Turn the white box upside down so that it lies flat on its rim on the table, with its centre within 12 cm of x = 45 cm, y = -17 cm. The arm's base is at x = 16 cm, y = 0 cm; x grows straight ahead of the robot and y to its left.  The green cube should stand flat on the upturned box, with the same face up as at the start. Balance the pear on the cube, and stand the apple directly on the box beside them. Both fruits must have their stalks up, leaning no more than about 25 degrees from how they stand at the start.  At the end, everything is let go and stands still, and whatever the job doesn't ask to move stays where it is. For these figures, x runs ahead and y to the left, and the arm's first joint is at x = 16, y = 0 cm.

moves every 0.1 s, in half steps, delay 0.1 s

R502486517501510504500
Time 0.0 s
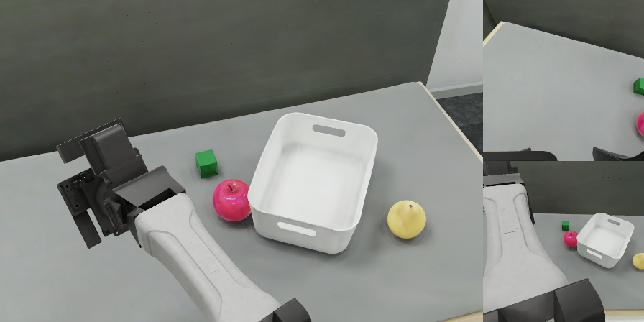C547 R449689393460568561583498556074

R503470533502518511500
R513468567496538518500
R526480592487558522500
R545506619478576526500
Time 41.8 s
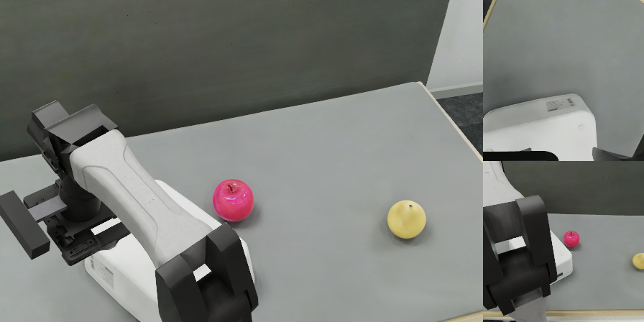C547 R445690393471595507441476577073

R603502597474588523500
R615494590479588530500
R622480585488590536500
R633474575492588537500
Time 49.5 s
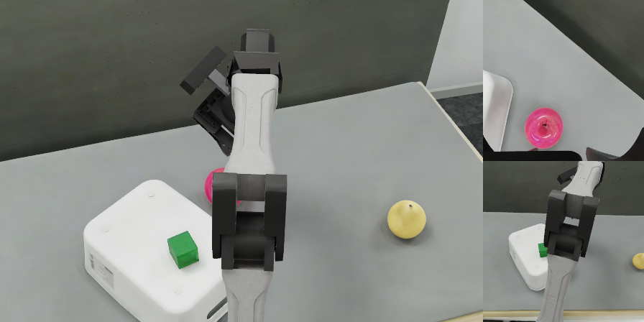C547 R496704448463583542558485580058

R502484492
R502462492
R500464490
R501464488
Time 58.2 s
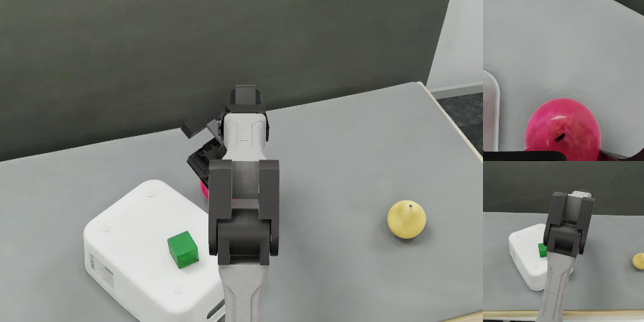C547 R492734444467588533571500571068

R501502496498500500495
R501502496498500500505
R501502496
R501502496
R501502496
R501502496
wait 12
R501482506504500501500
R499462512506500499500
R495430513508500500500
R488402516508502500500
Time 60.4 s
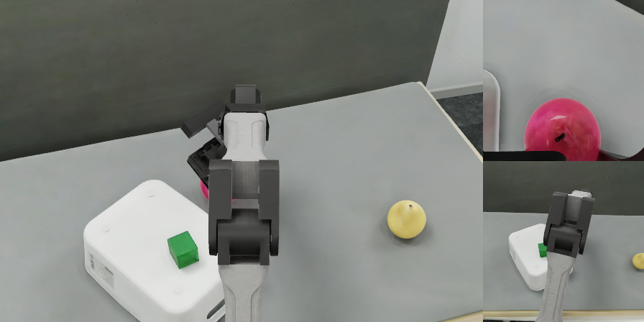C547 R492734444467589533571500571068

R472376506508502502500
R459364493
R444358469497502503500
R438352449493504503500
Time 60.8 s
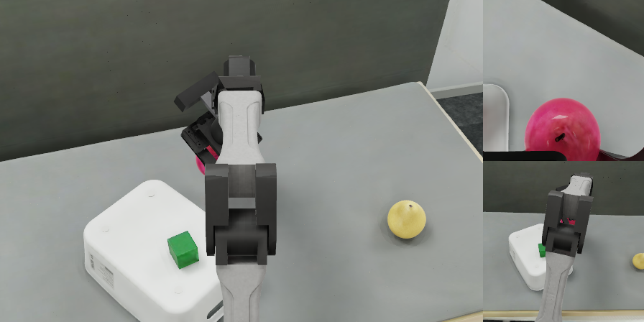C547 R491719448469587537571495570068

R431346425497506503500
R430350402499508504500
R421406379491510504500
R412430371493512505500
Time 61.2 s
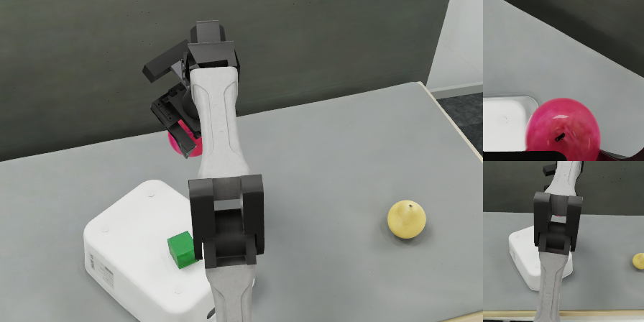C547 R478697441468587537571496570068

R409458368501514506500
R409484379506516508500
R424510411514518509500
R437522443520518511500
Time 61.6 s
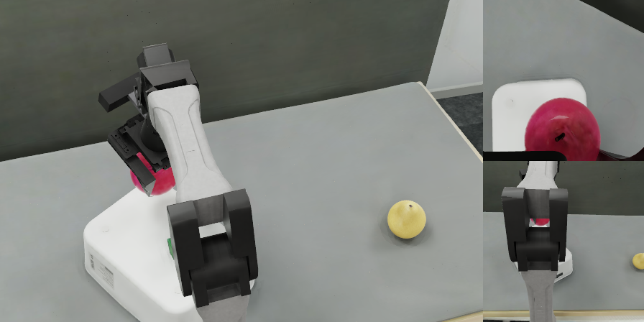C547 R464697416471592527572502569068

R459524480522518511500
R472520506522514511500
R480504526522512511500
R483494529522508511500
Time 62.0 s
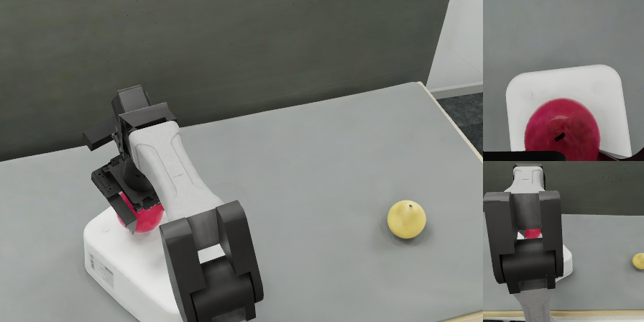C547 R459708407474593527576503565068

R484480525520504511500
R485478519519502508500
R487476513517500508500
R490478510515500507500
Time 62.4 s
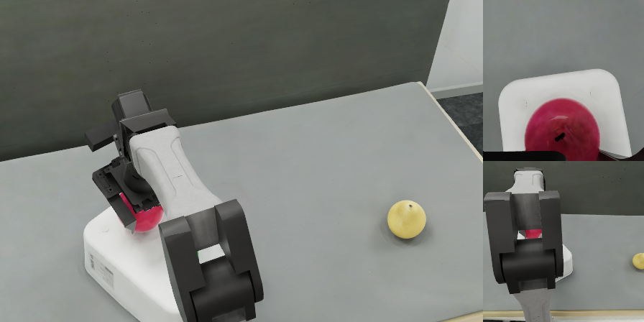C547 R458709409474592530578502563068

R490476508515500507500
R490476508515500507500
R490476508512500509500
R490476508513500507500
R490476506513500507500
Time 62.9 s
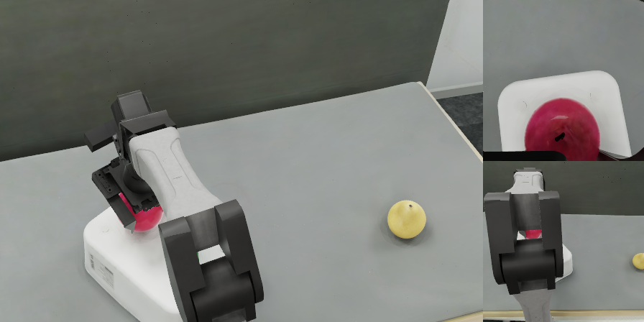C547 R458710410473591531578501563068

R493478505511500507500
R495482503507500506500
R497490503
hold
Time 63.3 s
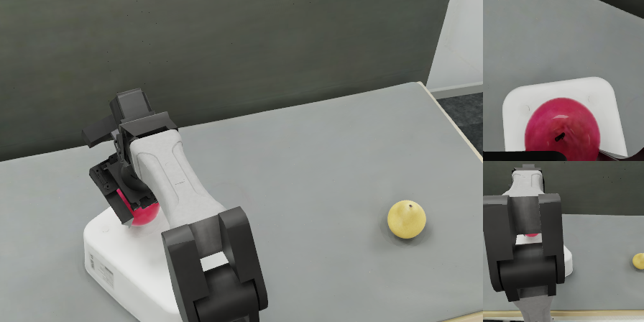C547 R457707410471588536578500563068

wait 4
R502506500
R500510500
R500514500
R500518500
R500518500
R500518498
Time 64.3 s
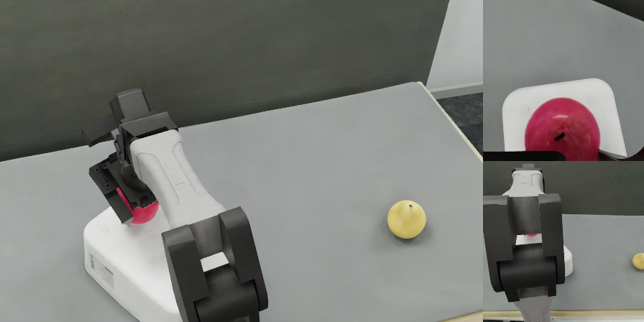C547 R457707411471588537578499563068

R500514498498500500514
R500514498498500500507
R500512498498500500506
R501512496
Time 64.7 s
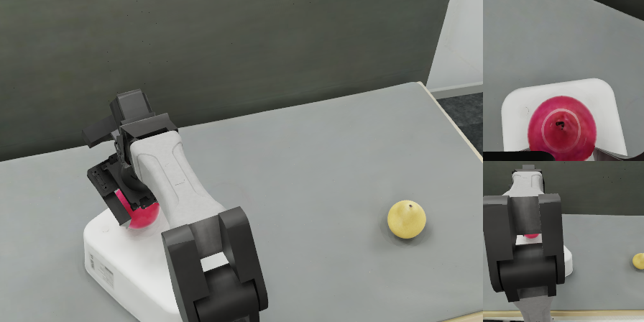C547 R457707411471588537578499563075

R501512496
R500508498
R503502497
R503496495
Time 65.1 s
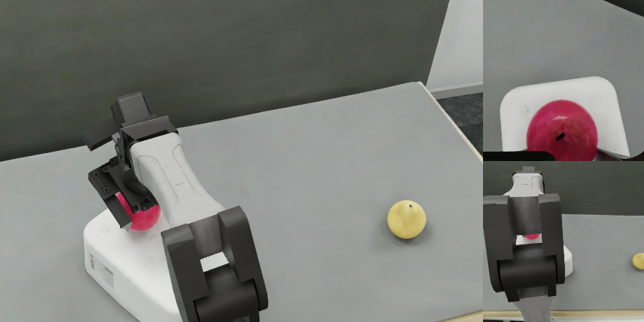C547 R457708410471588537578500563075

R509492488
R512486482
R513484480
R513480480
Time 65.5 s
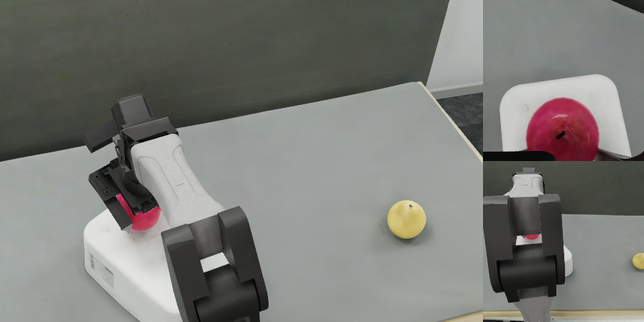C547 R457709409471589536578500563075

R512482484
R512486484
R509490486
R509492486
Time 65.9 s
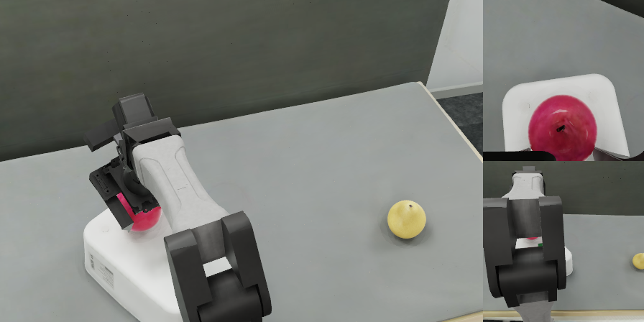C547 R458707409470588537578499563075

R509492486
R509492486
R509492486
R507496487
R504500491
R501504494
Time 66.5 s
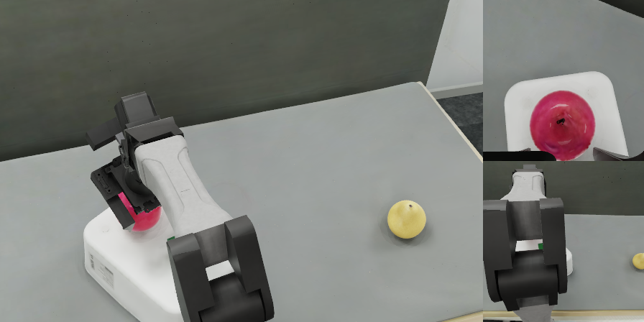C547 R459706408470588538578500562075

R500504498
hold
hold
hold
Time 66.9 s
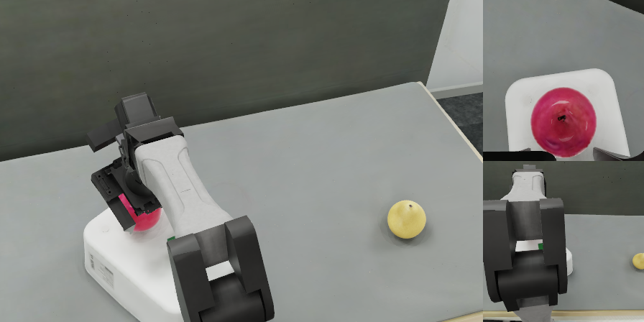C547 R459706407471588536578500563075

hold
R505480495504500501500
R511460488508500502500
R518420486511502505500
R522382486515502506500
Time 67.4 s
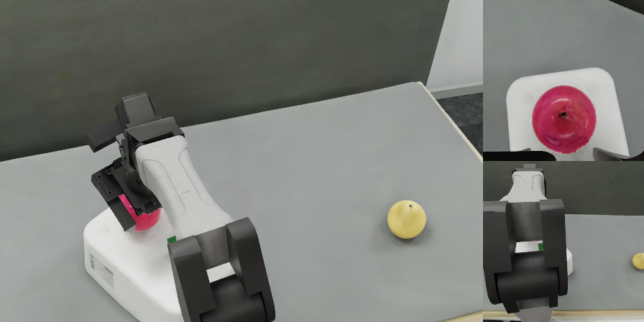C547 R459705406471588536578500563075

R535390508510508502500
R545412529502514500500
R578456546494526499500
R601496562488536497500
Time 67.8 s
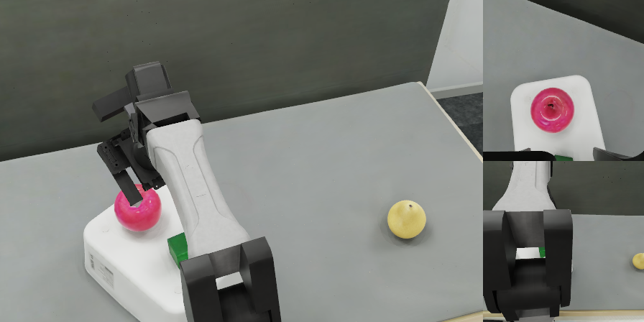C547 R465687408470584545581497559075

R627532572486544497500
R640542577488548497500
R653538576494550499500
R661530576500550500500
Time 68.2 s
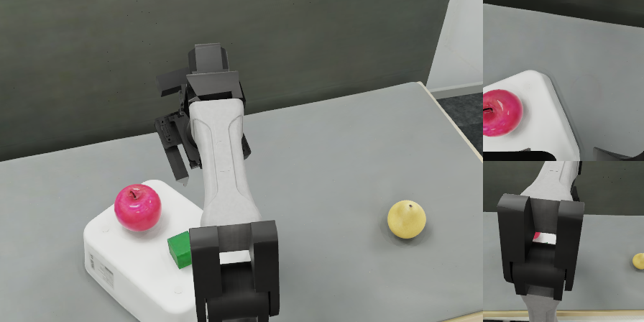C547 R487691418482588545593500538075

R670530565504552499500
R676530563507552497500
R685532553509552498500
R692532548511554496500
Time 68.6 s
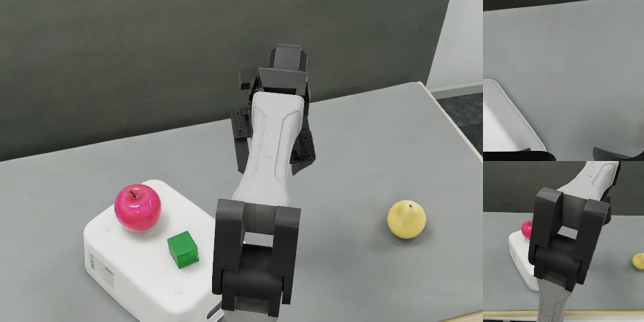C547 R515696423494589545599501511075

R698534531511554496500
R703536518511556496500
R697542502510554494500
R691548490508552494500
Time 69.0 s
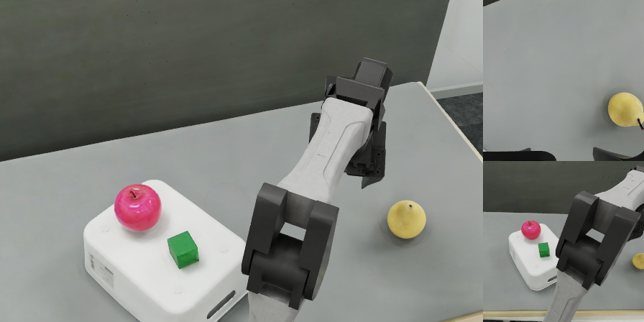C547 R546703422507589545599501483075

R658554491505542495500
R630554499505534495500
R585546515506522493500
R551534528506514493500
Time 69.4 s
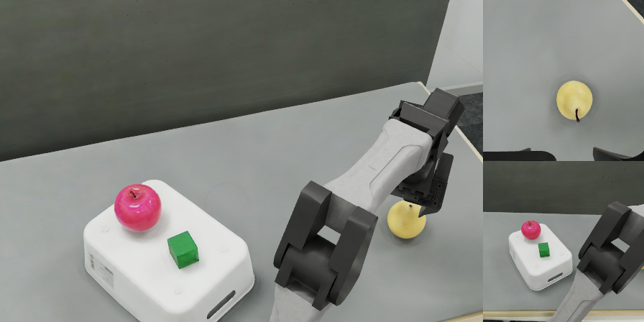C547 R569712415515590541593502462075

R531522534506508493500
R526518529505508495500
R523518526503508495500
R521514525505508495500
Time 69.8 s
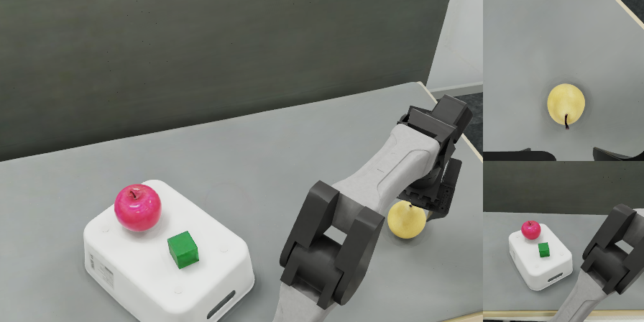C547 R571714416516590541592501461075

R521514523505508495500
R521514523503508495500
R520514521503508497500
R516512518501506496500
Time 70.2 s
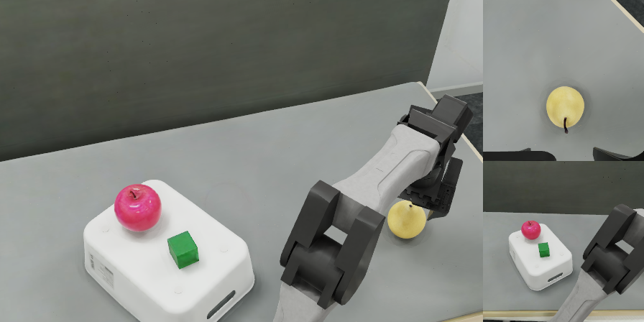C547 R572714417517589542591501460075

R511506515
R508494512503502495500
R504488509
R501490506
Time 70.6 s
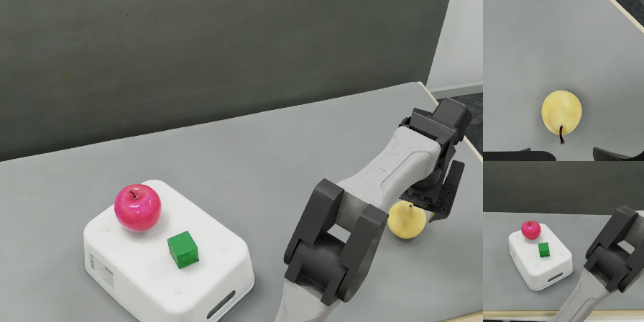C547 R574717418519589541590500457075

R500492502
R498494500
R498494498
R498496498
R498496498
R498496498
R498496498
R498496498
R498496498
R498496498
R498496498
R498496498
R498496498
R498496498
R498496498
R500506502
R503514507
R507532516
R511552523
R515570532
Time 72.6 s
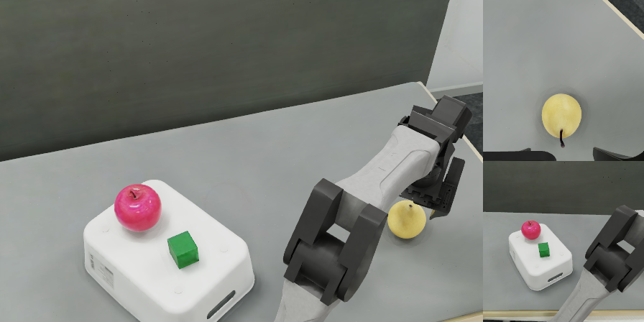C547 R574716419520588542590500457075

R516590538
R514600536
R513596532
R512582527
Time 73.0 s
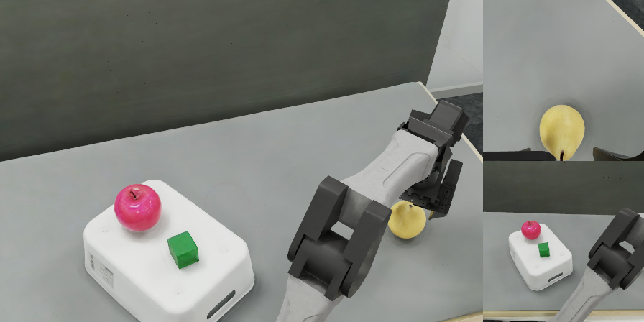C547 R576723424520588543591499458075

R513568524
R512556521
R511550517
R507544514
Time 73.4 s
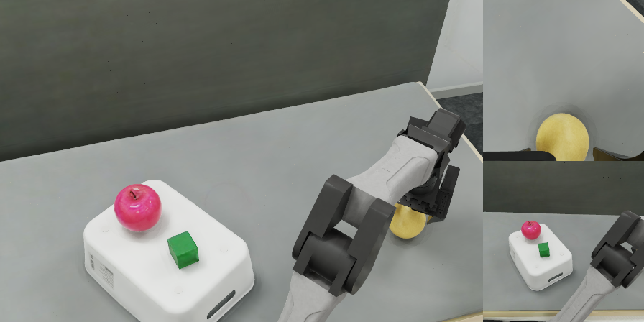C547 R577729426520588543591499459075

R508542512
R506538512
R506538510
R504538509
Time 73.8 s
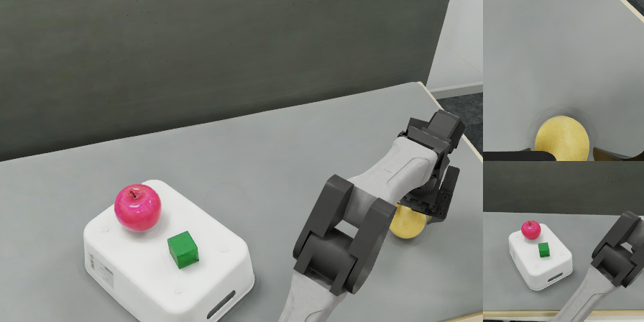C547 R578730426520588543591499459075

R504538509
R503534507
R502522502
R502504502
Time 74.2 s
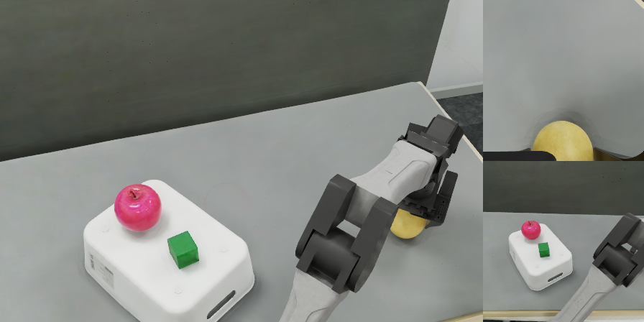C547 R578735427520589542591500458075

R503494503
R502494502
R500494500
R500494498
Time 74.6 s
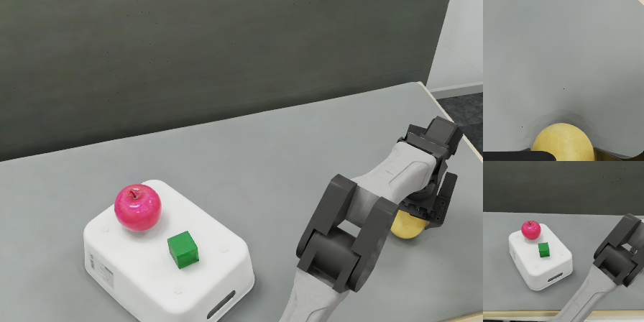C547 R578735428520589542590500457075

R500494498
R500494498
R498494500
R500494500
R500496498
R500496498
R498496498
R498496498
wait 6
R498496498500500500495
R498498498500500500495
R498498498500500500490
R498498498500500502490
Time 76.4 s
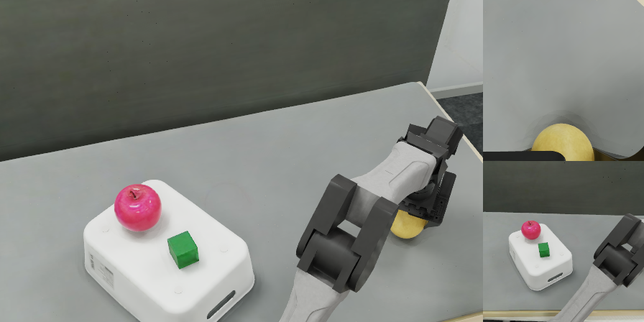C547 R578735428520589542590500457069

R498498500500500502490
R498498498500500500490
R498498500500500500490
R500498498500500500495
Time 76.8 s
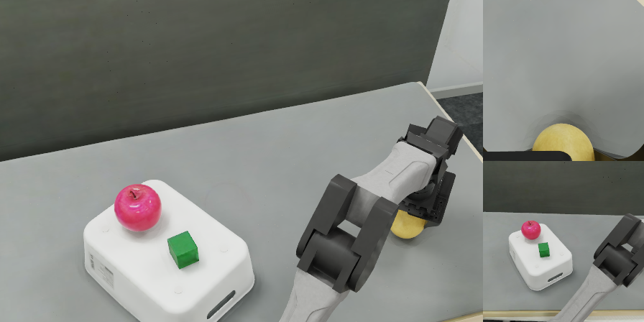C547 R578735428520589542590500457065

R498498498500500502495
R503480505502500498495
R506462510505500497505
R494420515510496494500
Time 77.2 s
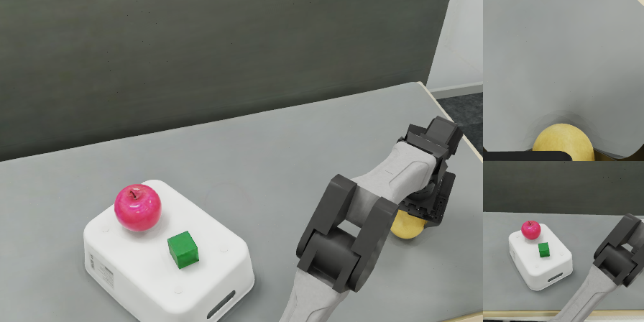C547 R578735428520589542590500457064

R485382519514494491500
R443374516512486492500
R404384515507480495500
R364408512500472500500
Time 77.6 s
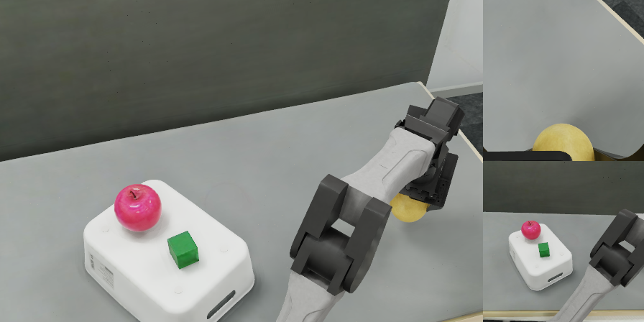C547 R575720429523585547591498459065

R338440502493468505500
R329468484488466508500
R332478470486466509500
R345474460488466508500
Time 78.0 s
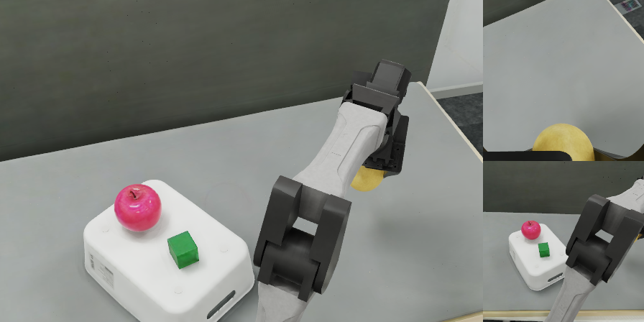C547 R551705432515584553597497476065

R352466456491466504500
R356466447493466503500
R358470439493464503500
R364478430491464502500
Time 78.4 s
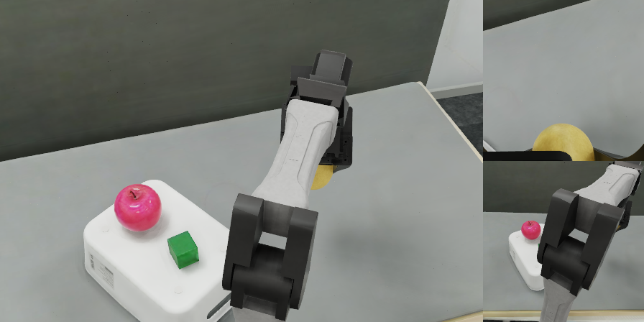C547 R527696426506584554600498493065

R371484425491464502500
R381492418489464502500
R387496411489464502500
R397500405490462500500
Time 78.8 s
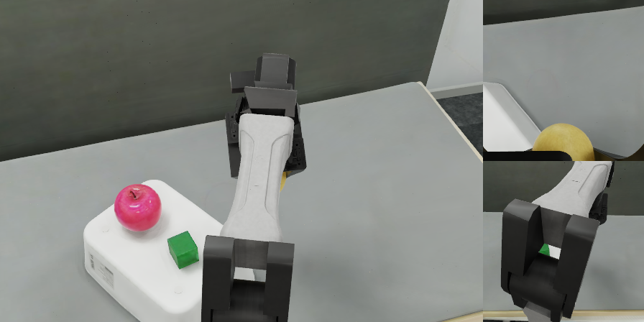C547 R506690415496584554599497511065

R404504400490462500500
R413514398488462499500
R420522400485462501500
R433530407484466500500
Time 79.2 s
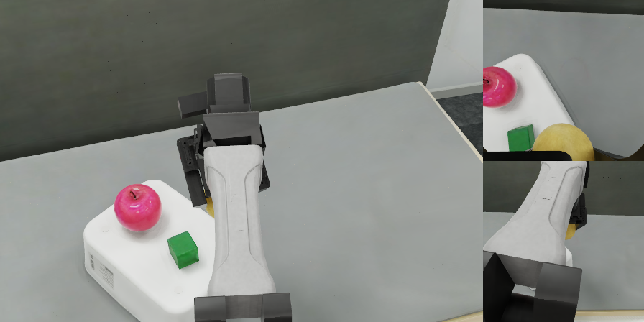C547 R490686399486584553595497530065

R442534413482468498500
R459534435484474498500
R473534455484480498500
R487530475486488497500
